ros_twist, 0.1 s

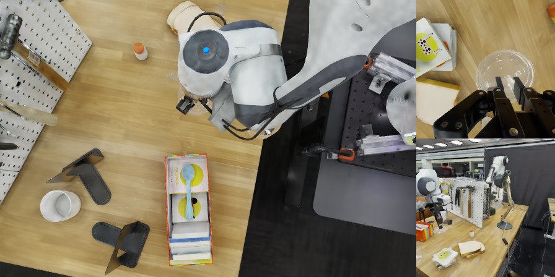R 531 82 144, 7 -3 -100, 42 91 0, 20. Camera 455 297 1063, 3 -13 -99, -98 -21 0

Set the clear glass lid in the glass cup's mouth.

twist: {linear: {x: -0.137, y: 0.010, z: -0.002}, angular: {x: -0.03, y: -0.08, z: -0.34}}
gripper: {position: 0.000}
